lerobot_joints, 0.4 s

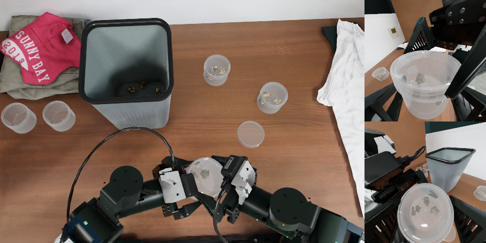R joints 60 34 38 -20 4 8, 146 -16 293, 54 80 -27, 81 -58 -12, 84. L joints -45 42 32 -11 28 15, 146 -4 253, 26 -92 -29, -97 -25 -9, 79. Camera 26 37 922, 36 -1 -93, -4 -100 0
{"right_j1.pos": 59.7, "right_j2.pos": 34.0, "right_j3.pos": 38.5, "right_j4.pos": -20.3, "right_j5.pos": 3.8, "right_j6.pos": 8.1, "right_grip.pos": 88, "left_j1.pos": -45.0, "left_j2.pos": 41.6, "left_j3.pos": 32.2, "left_j4.pos": -11.1, "left_j5.pos": 28.1, "left_j6.pos": 15.3, "left_grip.pos": 83}

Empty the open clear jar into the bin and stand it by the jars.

{"right_j1.pos": 49.0, "right_j2.pos": 35.0, "right_j3.pos": 36.6, "right_j4.pos": -19.2, "right_j5.pos": -20.3, "right_j6.pos": -2.1, "right_grip.pos": 45, "left_j1.pos": -39.6, "left_j2.pos": 45.3, "left_j3.pos": 36.1, "left_j4.pos": -14.7, "left_j5.pos": 42.5, "left_j6.pos": 22.2, "left_grip.pos": 40}
